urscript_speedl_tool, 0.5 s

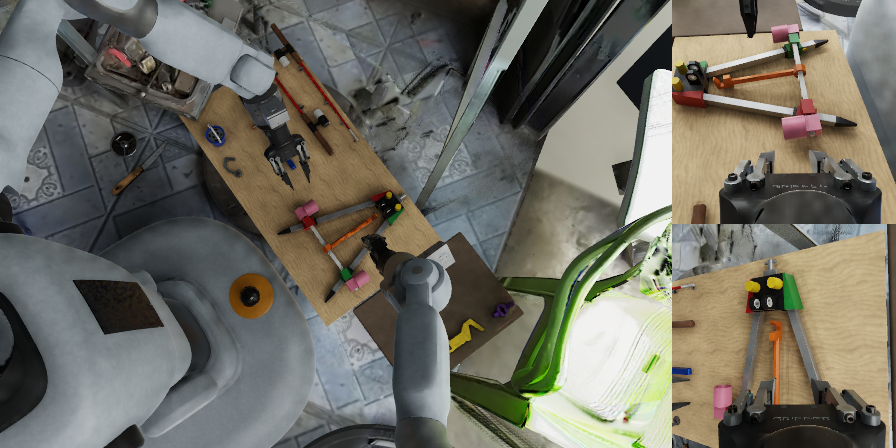R 76 1191 206, -28 87 40, 46 49 -74, 39. L -78 1203 355, 29 79 -54, -87 -3 -50, 39. Camera 1424, 0 98 21, 100 0 0

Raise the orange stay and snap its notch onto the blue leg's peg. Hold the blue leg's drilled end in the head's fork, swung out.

speedl(in_tool([0.040, -0.034, 0.060, 0.43, 0.07, 0.06]), a=5) # right
rq_move(154) # right
speedl(in_tool([-0.131, 0.001, -0.060, 0.13, 0.17, 0.06]), a=5) # left
rq_move(154) # left
